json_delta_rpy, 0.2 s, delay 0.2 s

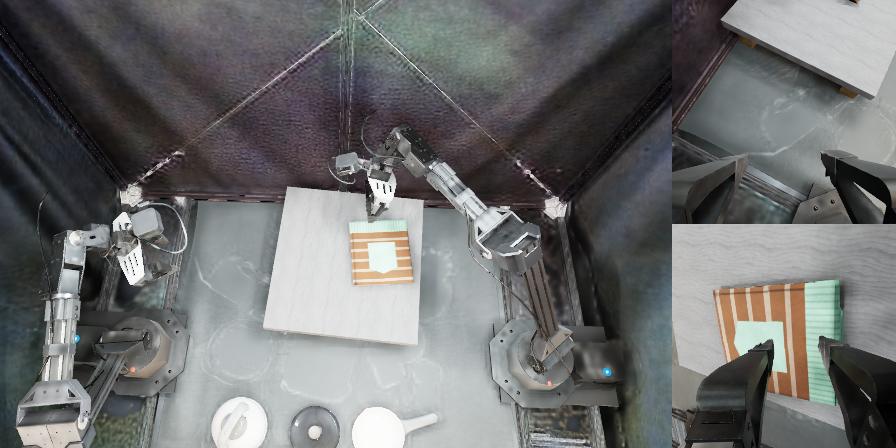R 309 -66 170, -43 25 -86, 90 2 -44, 33. L 164 369 245, 23 -53 -82, -90 -43 2, 60. Camera -211 2 1234, 42 1 -91, 3 -100 0

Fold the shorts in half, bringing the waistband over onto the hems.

{"right": {"position": {"x": -15.0, "y": -34.3, "z": 32.1}, "rotation": {"roll": -1.3, "pitch": -4.9, "yaw": -3.9}, "grip": 0.56}, "left": {"grip": 1.00}}
